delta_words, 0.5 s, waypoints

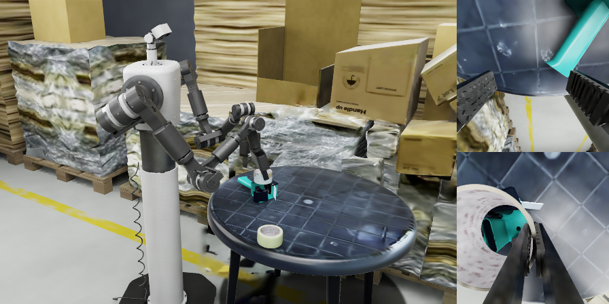R 171 753 1727, 31 95 6, 21 -1 -98, 5. L 108 763 1933, 0 100 1, -55 0 -83, 80. Camera 877, 0 34 94, 100 0 0

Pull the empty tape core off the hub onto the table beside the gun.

R right 28 down 3 away 118 ccw 2 close 5 L right 8 up 13 away 100 tipnear 1 ccw 35 open 1
